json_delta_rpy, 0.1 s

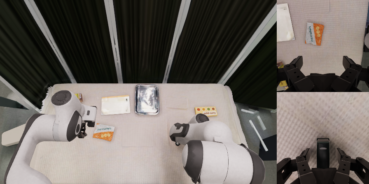R 378 -336 24, 0 0 -100, -78 -63 0, 56. L 333 255 310, 0 0 -100, -100 -1 0, 85. Camera 65 -26 1174, 49 2 -87, 4 -100 0

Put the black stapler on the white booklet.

{}
